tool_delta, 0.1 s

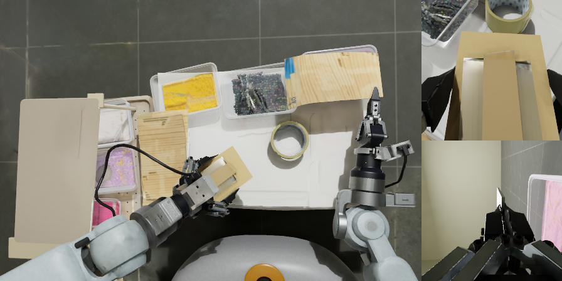R 242 800 116, 11 8 99, -2 100 -8, 2. L -79 787 -62, 55 75 38, 58 -1 -82, 86. Camera 910, -15 99 1, 99 15 0

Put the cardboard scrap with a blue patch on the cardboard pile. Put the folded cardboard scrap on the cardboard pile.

R471499491500485498498 L497483486510501490487
